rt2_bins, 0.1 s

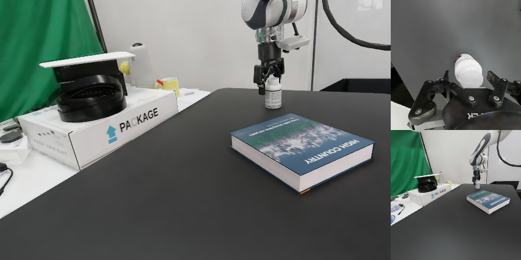R 611 -452 56, 0 0 -100, 24 97 0, 90. Camera 325 425 326, 53 -75 -40, -84 -54 -12

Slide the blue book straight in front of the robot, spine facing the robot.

0 128 128 130 128 128 128 1
